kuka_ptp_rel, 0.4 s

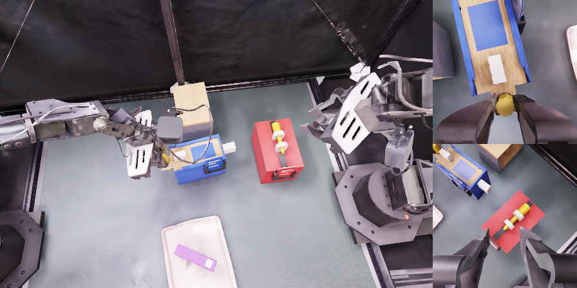R joints -12 -41 32 -17 73 -146, 120 -250 281, 35 36 -87, 71 -70 0, 32. L joints 25 8 18 -14 44 36, 155 53 113, -3 -37 -93, -100 10 0, 17. Camera -122 -38 732, 43 -6 -90, -14 -99 0

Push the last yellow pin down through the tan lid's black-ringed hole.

R: GRIP(32.3)
L: PTP_REL {A1 0.12, A2 -0.12, A3 0.31, A4 -0.09, A5 -0.23, A6 0.13}
L: GRIP(32.3)
